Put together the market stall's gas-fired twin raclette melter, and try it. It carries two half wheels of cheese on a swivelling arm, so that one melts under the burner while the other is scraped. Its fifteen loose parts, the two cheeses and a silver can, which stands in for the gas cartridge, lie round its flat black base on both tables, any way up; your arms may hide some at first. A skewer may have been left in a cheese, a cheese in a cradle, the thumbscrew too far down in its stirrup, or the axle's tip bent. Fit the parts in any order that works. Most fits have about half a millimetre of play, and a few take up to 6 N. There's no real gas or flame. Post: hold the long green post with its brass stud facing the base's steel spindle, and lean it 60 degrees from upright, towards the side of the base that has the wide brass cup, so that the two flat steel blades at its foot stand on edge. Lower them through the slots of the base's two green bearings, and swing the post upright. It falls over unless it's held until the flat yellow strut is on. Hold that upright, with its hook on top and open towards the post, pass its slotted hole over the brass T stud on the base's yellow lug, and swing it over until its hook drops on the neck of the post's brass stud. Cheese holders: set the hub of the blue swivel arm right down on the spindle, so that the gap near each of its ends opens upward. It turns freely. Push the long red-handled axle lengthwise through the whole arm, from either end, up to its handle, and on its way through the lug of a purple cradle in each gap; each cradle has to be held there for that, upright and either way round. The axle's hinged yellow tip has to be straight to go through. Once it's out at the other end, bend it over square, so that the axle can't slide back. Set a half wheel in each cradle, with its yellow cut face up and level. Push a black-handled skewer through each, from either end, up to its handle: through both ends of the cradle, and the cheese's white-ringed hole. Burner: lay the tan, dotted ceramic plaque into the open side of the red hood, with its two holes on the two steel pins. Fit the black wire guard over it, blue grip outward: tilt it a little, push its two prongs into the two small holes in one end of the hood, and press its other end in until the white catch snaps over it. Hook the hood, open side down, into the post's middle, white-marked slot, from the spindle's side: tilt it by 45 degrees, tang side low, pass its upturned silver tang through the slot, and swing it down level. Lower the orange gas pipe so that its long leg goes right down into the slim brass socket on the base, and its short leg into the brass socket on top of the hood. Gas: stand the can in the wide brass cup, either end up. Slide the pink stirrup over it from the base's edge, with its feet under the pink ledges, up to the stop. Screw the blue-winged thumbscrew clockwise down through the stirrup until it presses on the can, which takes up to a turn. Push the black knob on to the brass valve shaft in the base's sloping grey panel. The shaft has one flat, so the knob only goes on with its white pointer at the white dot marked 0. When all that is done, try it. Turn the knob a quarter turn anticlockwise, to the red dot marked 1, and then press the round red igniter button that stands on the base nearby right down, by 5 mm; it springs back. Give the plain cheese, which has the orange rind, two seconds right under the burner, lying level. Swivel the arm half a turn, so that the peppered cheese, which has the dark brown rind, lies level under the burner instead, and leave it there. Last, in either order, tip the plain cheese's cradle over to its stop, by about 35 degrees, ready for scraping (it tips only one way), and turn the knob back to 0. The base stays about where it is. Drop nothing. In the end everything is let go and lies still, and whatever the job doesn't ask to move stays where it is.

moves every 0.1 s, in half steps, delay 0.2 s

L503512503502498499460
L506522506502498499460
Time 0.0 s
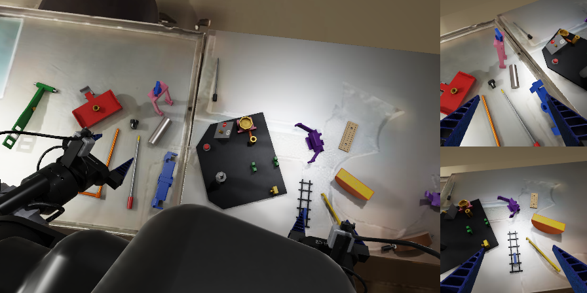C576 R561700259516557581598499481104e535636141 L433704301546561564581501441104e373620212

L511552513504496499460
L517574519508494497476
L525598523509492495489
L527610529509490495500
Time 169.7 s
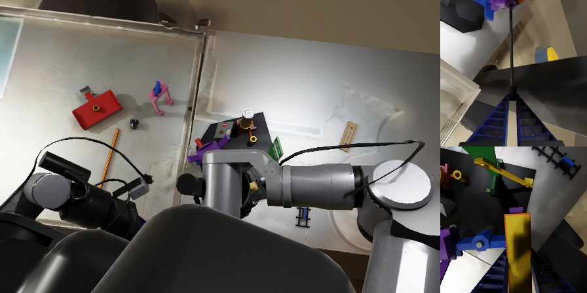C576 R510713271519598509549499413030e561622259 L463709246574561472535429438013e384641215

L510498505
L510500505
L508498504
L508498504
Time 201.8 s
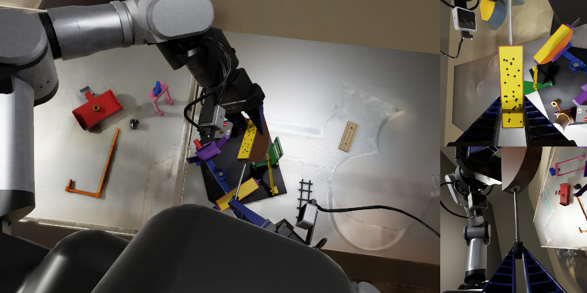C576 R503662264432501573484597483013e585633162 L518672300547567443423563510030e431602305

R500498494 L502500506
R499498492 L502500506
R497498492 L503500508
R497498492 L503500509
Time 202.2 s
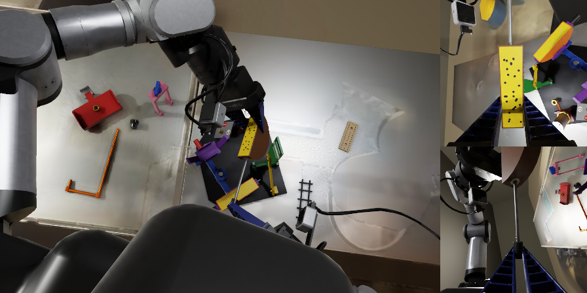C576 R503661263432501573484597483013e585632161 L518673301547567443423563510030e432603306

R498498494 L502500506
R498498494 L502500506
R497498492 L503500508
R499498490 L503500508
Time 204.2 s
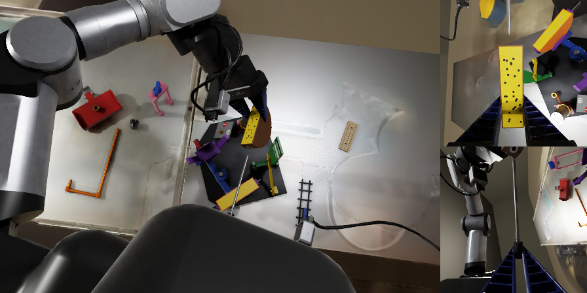C576 R501660256432501573484597483013e583628156 L520674308547567443423563509030e438606305

hold
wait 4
R504510494502496493490 L488494502
R508518487502492487490 L474488505
R516542473504484473490 L446474508
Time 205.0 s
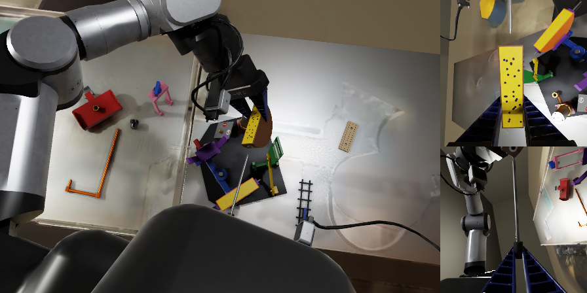C576 R501660256432502573485597484013e584628156 L520674308547567443423563510030e437605305

R523558462506476462490 L425464509
R531570455510468454490 L413466511508506506490
R534574450511464452490 L412472507516514509490
R533578448512460454490 L418486503527528516490
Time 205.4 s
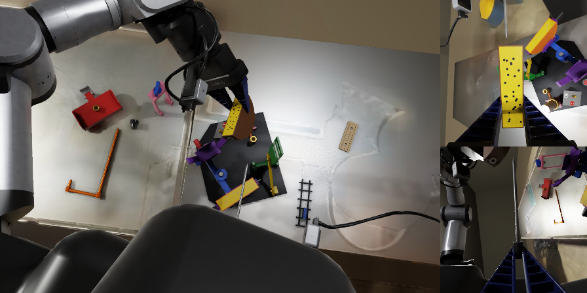C576 R503668250425512565504599486013e590622159 L510669311548567443423563509030e430602305

R533576448512458456490e542462562 L422502500535538522490
R536576450512456460490e536472562 L444522490536542524490
R533578448512454462490 L457540485534542524490
R532574453512454466490 L481562475530544526490e547474503
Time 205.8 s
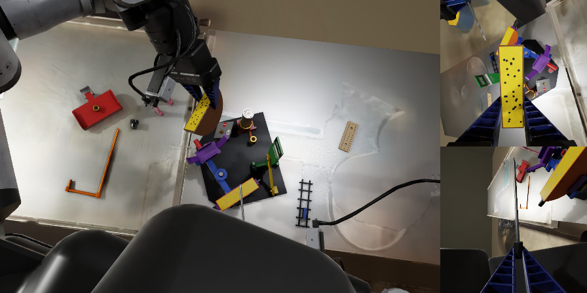C576 R511686238416537540543590506013e600613172 L491666313526584453421547539030e423591304

R531568454510454469490 L497578472529544528490e574484506
R527556463509462476490 L510592467525542529490
R520544472506470485490 L522598465520538527490
R515530482503480490490 L523588469513530521490
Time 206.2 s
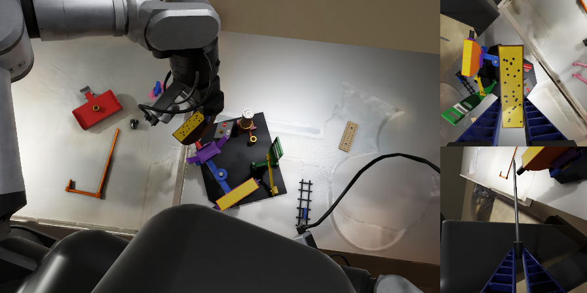C576 R517701227418556515557576531013e603612181 L488680309496595470432519571030e433588305

R509518489502488493490 L521574480510520516490
R504510494 L508564493505508509490
L501558497
L495544504e498542501
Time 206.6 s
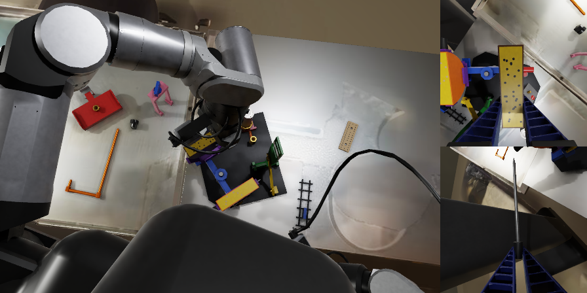C576 R520706223421561506557571541013e604614184 L493697303478596482446503584030e451595304

L496530501e496536499
L499514498
L498504501
L498502501
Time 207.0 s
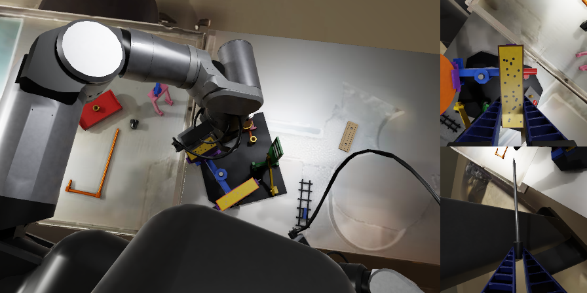C576 R520707223421561506558571541013e604614184 L493705303477596482446503584030e452602303

hold
L498502501502500499490
L497504499
L495504498
L495506498502502499490
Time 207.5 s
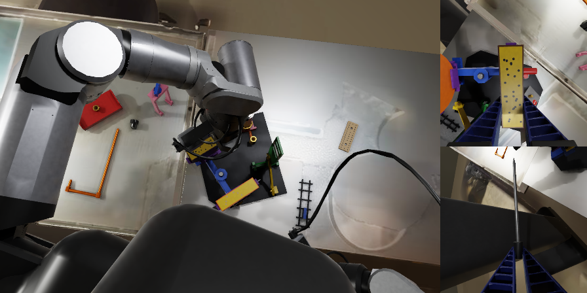C576 R520707223421561506558571541013e604614184 L493705304478596483446502584030e452602303

L495508498
L494510496
L495512498
L497512497e496518499
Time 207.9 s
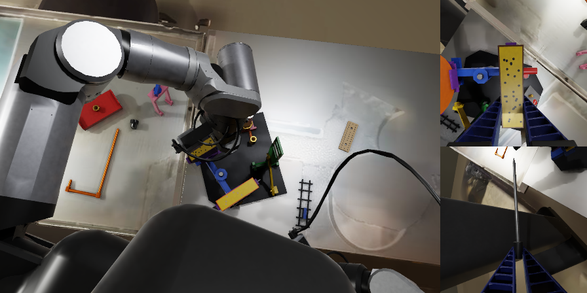C576 R520707223421561506558571541013e604614184 L493706304478596484446502584030e452602304

L497510499e496518499
L499510498
L498510501
L498512501
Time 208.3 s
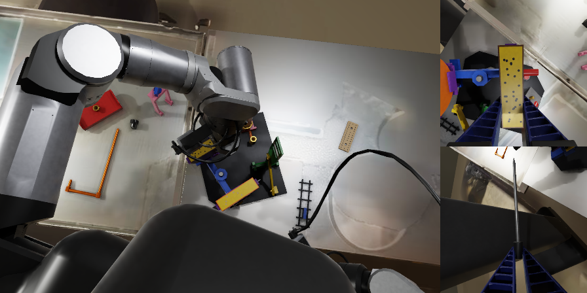C576 R520707223421561506558571541013e604614184 L493708303478596484447502585030e451604303

L498510501
L498510501
L498510501
L498512501
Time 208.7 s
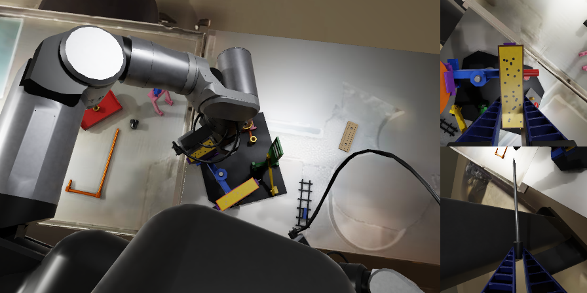C576 R520707223421561506558571541013e604614184 L493709303478596484446502584030e452606303

L498512501
L497510499
L497508499
L497508499
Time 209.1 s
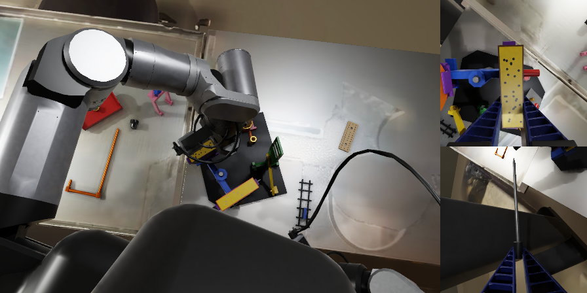C576 R520707223421561506558571541013e604614184 L493711303478596484446502584030e452607303

L497508499
L497506499
L497504499
L499504498
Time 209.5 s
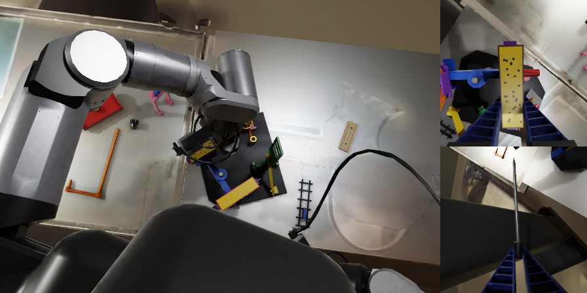C576 R520707223421561506558571541013e604614184 L492711303478596484446502584030e452607303

L499504498
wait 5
L493502498501490502490
L488500496503482503490
L482500489501474504490
L476500487501468502490
L476500485501466502490
L478500484500466500490
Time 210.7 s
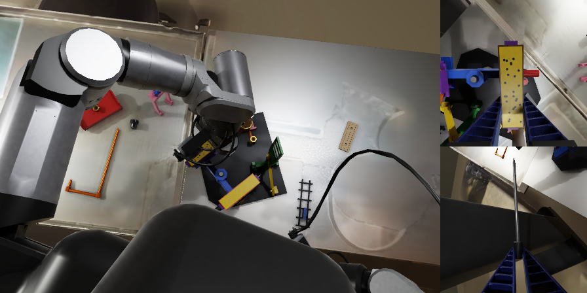C576 R520707223421561506558571541013e604614184 L491712303478596483436499577030e451607303

L477500483498466501490e457510504
L479500482498466501490e455512505
L480500479500466500490
L482500479500466500490
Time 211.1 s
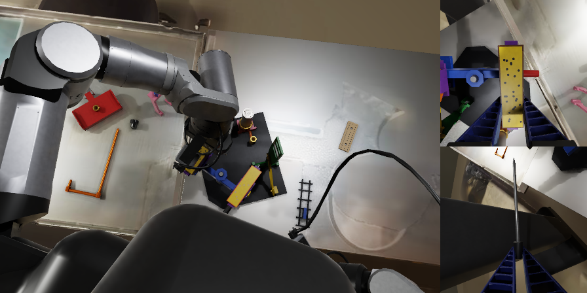C576 R520707223421561506558571541013e604614184 L486712300484596477416499554030e442606305

L484500478498466501490
L486500477498466501490
L485500475500466500490
L487500475500468500490
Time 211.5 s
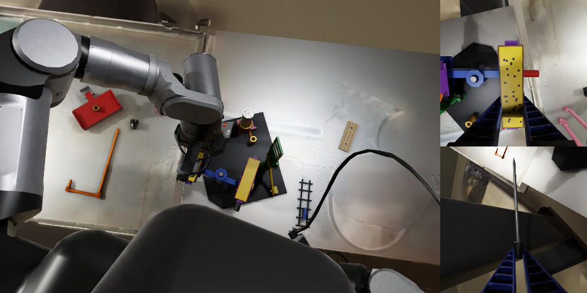C576 R520707223421561506558571541013e604614184 L483712297490596474405499532030e436606305

L489500474500468500490e463506498
L491500474500466500490e463508496
L493500473499466498490
L495500472499466498490
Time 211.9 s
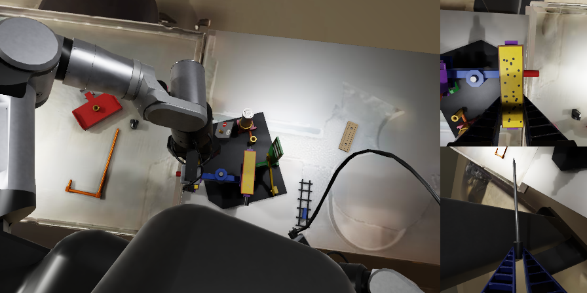C576 R520707223421561506558571541013e604614184 L481712292498596473400499502030e429606305

L497500473500466500490
L499500473500468500490
L500500475499468498490
L502500474499466498490
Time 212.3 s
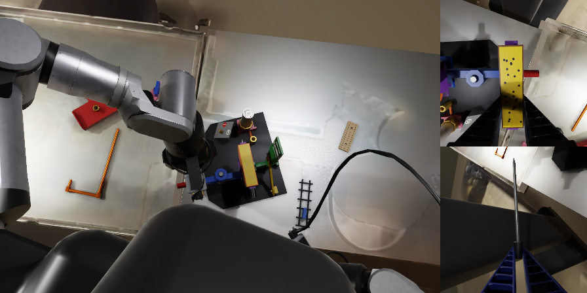C576 R520707223421561506558571541013e604614184 L480711287505596473403498475030e423606304

L504500473499466498490
L504500475499468498490
L504500482500478500490
L504500488500486500490e488514496
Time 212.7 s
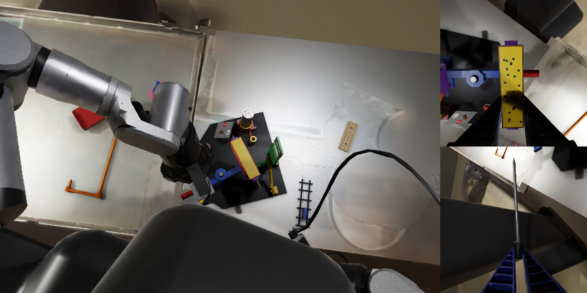C576 R520707223421561506558571541013e604614184 L481712282513596476413499450030e420606304

L502500493500494500490e490512495
hold
hold
hold
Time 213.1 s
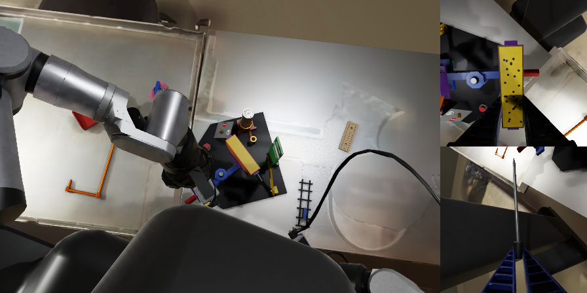C576 R520707223421561506558571541013e604614184 L482712280515596477418499443030e418608303

R493506509
R486514520501500502490
R477522531
R474528536501502502490
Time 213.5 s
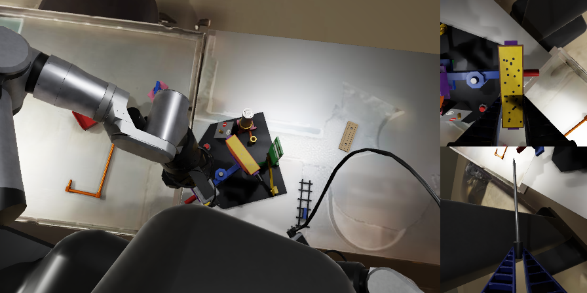C576 R519707224421561506557571541013e603616185 L482712280515596477418499443030e418608303

R478518529
R489512518
R495504510
hold
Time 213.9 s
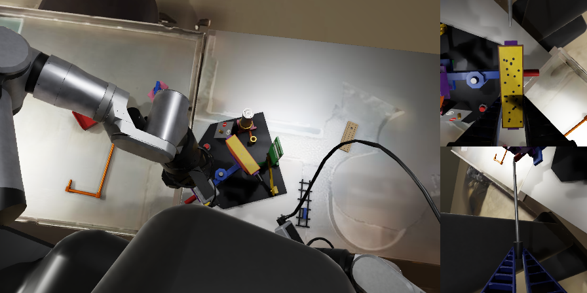C576 R514712231420560507557572541013e601624189 L482712280515596477418499443030e418608303

hold
hold
R499500503
R498500505 L498498501503500503490
R496498506498498501490
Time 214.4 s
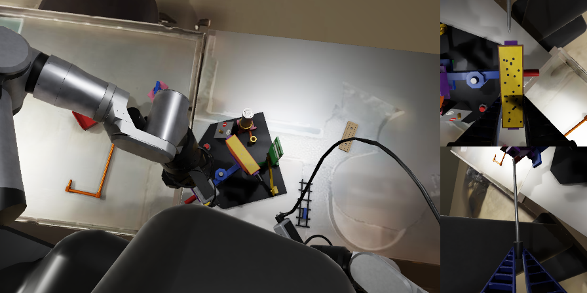C576 R514712232420560507557571541013e601625190 L482712280515596477418499443030e419608303

R496498506
R498500505
hold
hold
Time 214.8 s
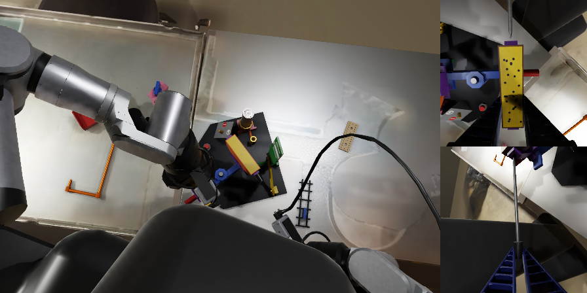C576 R513712233420559506556572541013e601625191 L482711280514596478418498442030e419608303

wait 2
R498500501
hold
R497500503
R497500503
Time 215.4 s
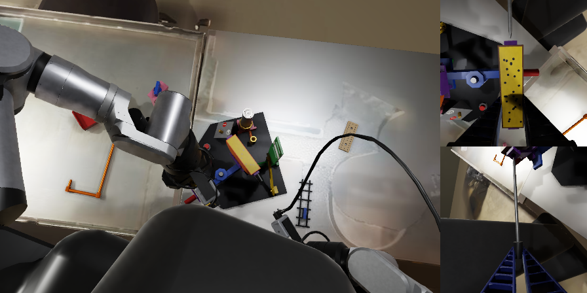C576 R513712233420560506556572541013e601626191 L482711280514597478418499443030e419608303

R497500503
R496500506
R496500508
R496500508
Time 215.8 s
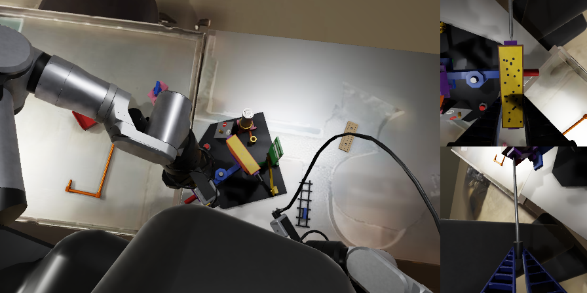C576 R512712233420560505556572541013e601626192 L482711280514597478418499443030e419608303

R498500505
R496500506
R496500506
R496500506
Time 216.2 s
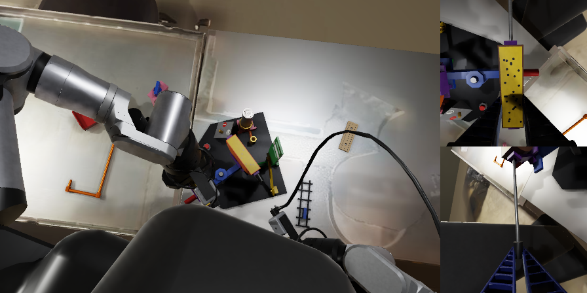C576 R511712235420560506556572541013e600627193 L482711280514597478418499443030e419608303

R498500505
R498500505
R496500508
R494500508
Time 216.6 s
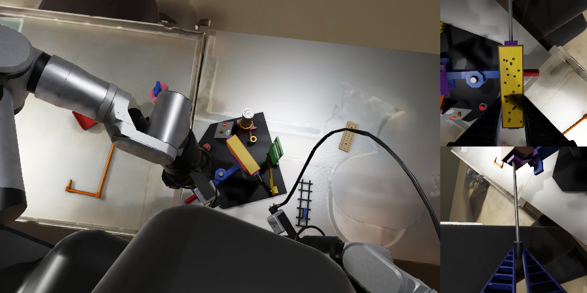C576 R511712236420559506556572541013e600627194 L482711280514597478418498443030e419608303

R496500506
R494500508
R493500509
R496500506
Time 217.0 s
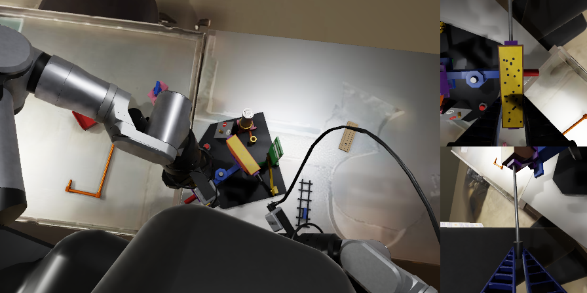C576 R510712237420560506556572541013e600628195 L481711280514597478418498443030e419608303

hold
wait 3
R494500508
R487500517
R482500527
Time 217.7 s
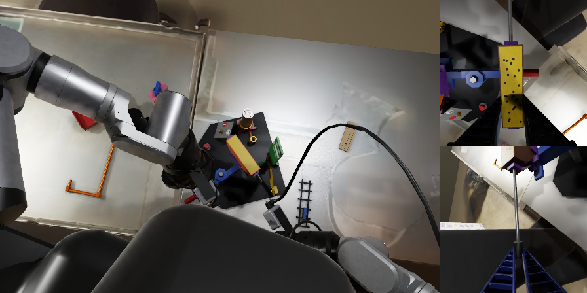C576 R509712239420560506556572541013e599629196 L481711280514597478418498443030e419608303

R479500532
R478500535
R476500536
R476500534
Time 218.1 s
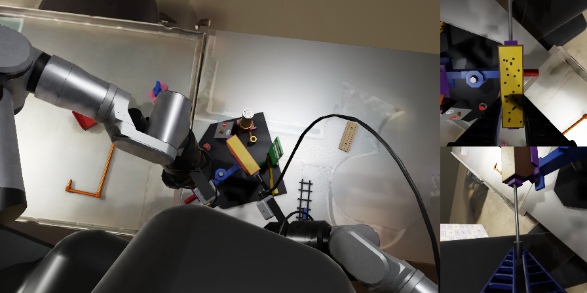C576 R505712243420559506556572540013e598632200 L481711280514597478418498443030e419608303

R476500536
R477498538e490504539
R477498538e491502541
R484498529
